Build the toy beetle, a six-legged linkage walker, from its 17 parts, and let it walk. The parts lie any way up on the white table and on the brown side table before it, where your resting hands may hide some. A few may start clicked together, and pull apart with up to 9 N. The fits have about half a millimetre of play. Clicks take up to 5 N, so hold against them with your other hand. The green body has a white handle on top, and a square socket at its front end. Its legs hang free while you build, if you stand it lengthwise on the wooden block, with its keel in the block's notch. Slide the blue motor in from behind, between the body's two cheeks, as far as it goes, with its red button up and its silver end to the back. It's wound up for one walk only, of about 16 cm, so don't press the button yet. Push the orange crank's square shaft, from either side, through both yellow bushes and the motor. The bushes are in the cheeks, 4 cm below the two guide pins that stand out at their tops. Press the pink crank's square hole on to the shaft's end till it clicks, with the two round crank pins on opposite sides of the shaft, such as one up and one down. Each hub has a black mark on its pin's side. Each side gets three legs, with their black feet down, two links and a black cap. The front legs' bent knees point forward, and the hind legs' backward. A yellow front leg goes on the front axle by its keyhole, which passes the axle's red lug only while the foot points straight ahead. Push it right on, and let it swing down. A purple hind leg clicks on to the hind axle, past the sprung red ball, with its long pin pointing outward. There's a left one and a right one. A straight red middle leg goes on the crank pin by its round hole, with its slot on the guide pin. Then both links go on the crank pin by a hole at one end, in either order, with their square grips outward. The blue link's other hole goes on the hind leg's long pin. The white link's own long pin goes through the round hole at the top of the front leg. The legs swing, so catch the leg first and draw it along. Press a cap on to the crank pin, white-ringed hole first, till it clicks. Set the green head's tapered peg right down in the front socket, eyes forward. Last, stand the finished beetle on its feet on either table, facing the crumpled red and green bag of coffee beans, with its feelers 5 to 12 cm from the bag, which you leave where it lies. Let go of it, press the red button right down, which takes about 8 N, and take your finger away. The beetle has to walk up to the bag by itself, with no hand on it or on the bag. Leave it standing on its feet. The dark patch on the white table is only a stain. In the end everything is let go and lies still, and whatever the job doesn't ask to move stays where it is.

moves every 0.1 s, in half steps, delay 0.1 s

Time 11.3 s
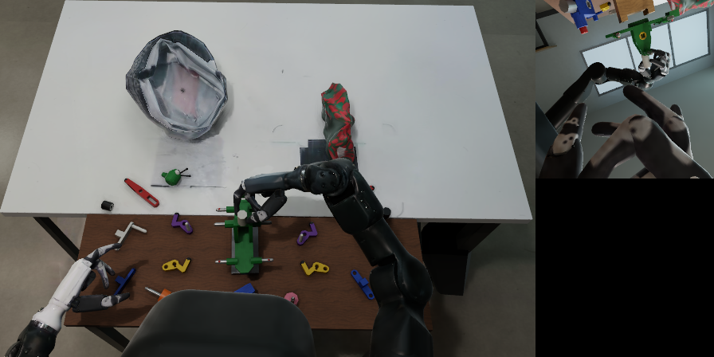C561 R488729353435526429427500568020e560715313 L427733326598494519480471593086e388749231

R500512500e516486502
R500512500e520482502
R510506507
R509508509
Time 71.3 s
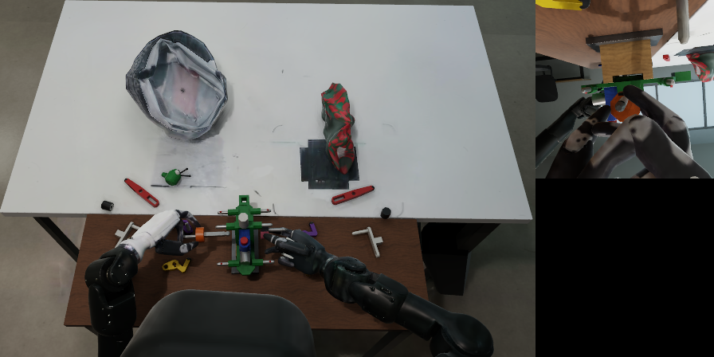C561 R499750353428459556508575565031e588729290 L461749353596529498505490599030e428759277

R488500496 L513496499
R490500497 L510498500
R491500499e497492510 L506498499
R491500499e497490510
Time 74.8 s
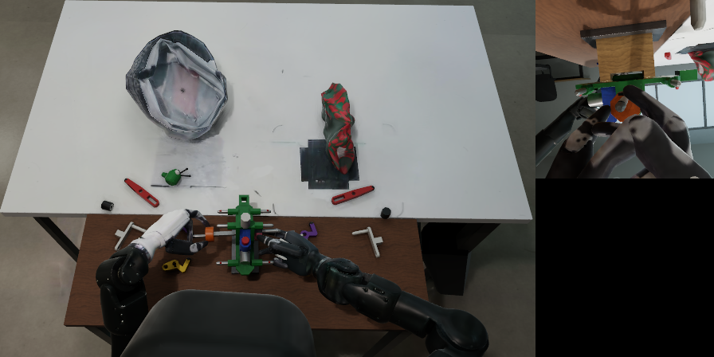C561 R496750352428459556508575566031e586728292 L467749353596529498505490599030e434759277

L512500501
L512500501
L506502502e517500497
Le514500498
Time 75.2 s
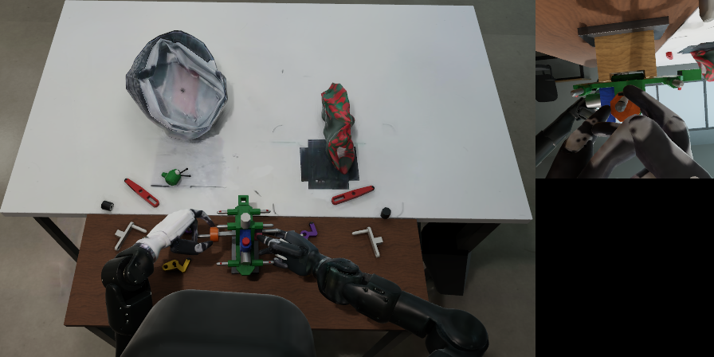C561 R496750352428459556508575566031e586728292 L469749353596529498505490599030e436759277

hold
hold
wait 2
L503502500502500501490
L510502500
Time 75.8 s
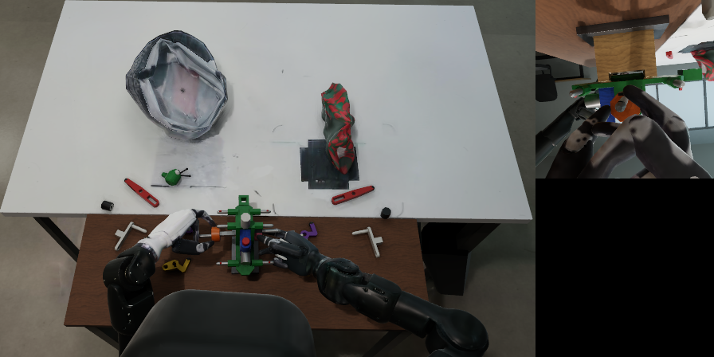C561 R496750352428459556508575566031e586728292 L470749353596529498505490599030e438759277

L514502500
L514502500
L514502500
L514502500
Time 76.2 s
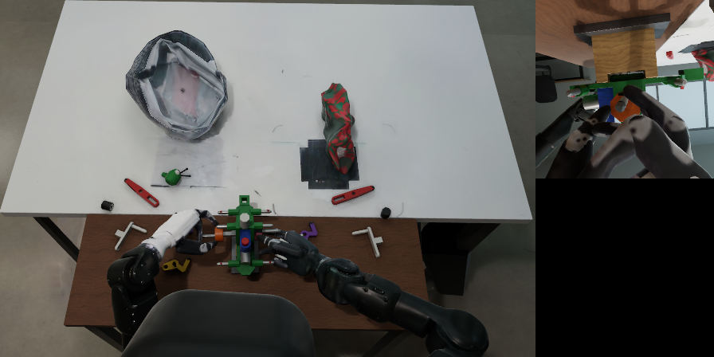C561 R496750352428459556508575566031e586728292 L472749353596529498505489599030e440759277

L509502501
L504502501
hold
hold
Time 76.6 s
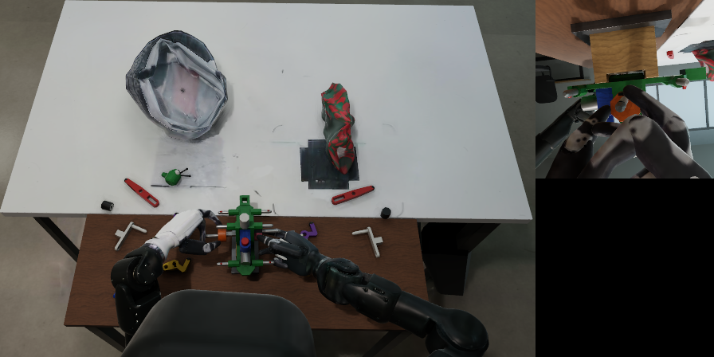C561 R496750352428459556508575566031e586728292 L473749353596529498505489599030e441759277

L502500501499500502490
L504500501498500503490
L506498502
L507498500
L510500500
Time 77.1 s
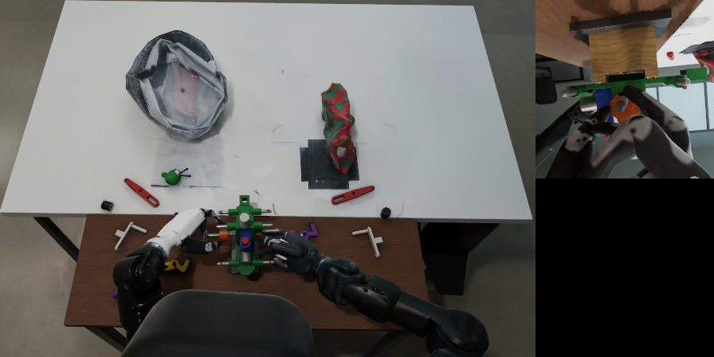C561 R496750352428459556508575566031e586728292 L474749353595530498505490599030e441759278

L510500500
L506500499
hold
Le512498501
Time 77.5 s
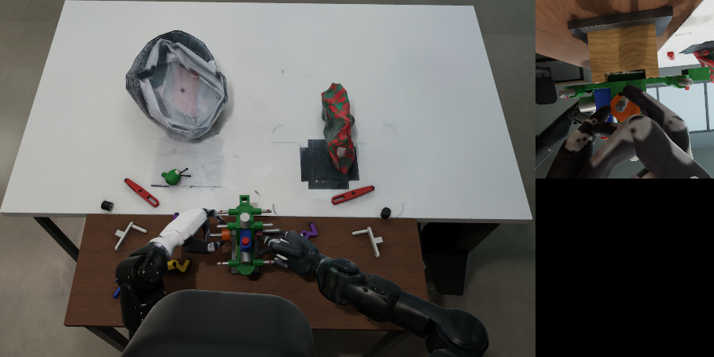C561 R496750352428459556509575566031e586728292 L475749353595530498505490599030e442759278

Le512498501
hold
hold
hold
